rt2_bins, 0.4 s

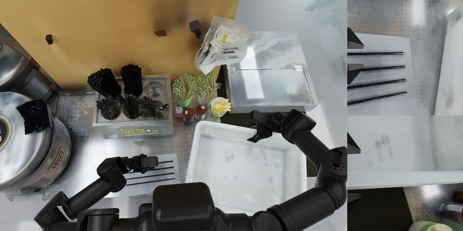R 417 -380 127, -3 47 -88, 96 -23 -16, 58. L 296 133 76, 14 -48 -87, -99 -5 -13, 23. Camera 62 10 1297, 38 0 -93, -4 -100 -2

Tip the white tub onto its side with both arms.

0 128 128 128 128 128 128 114 118 113 128 118 103 120 199
